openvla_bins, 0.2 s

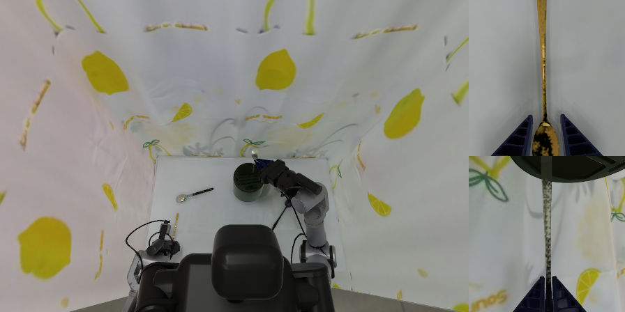R 95 22 1060, -57 -38 73, -76 59 -28, 9. L -302 413 1200, 3 2 100, 100 8 -4, 28. Camera 1299, 1 -41 -91

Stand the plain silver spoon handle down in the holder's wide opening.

128 138 145 127 128 128 0 127 129 137 128 127 127 67
